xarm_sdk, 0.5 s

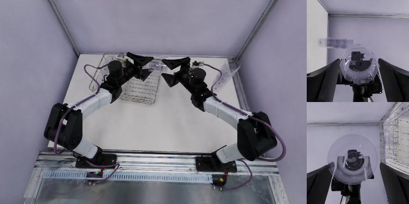R 390 -31 291, 81 58 -4, -4 -1 -100, 89. L 404 40 297, 75 -66 -3, 4 -1 100, 71. Camera -150 14 889, 50 1 -87, 3 -100 1
right.set_servo_cartesian([389.7, -30.5, 290.9, -92.5, 0.8, -54.5])
right.set_gripper_position(846)
left.set_servo_cartesian([404.0, 40.0, 297.5, 91.9, 1.1, 49.0])
left.set_gripper_position(676)

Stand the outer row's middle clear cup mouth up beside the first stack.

right.set_servo_cartesian([398.4, -31.8, 303.8, -91.0, 0.3, -54.5])
right.set_gripper_position(850)
left.set_servo_cartesian([401.7, 38.6, 302.0, 91.1, 0.8, 48.0])
left.set_gripper_position(472)
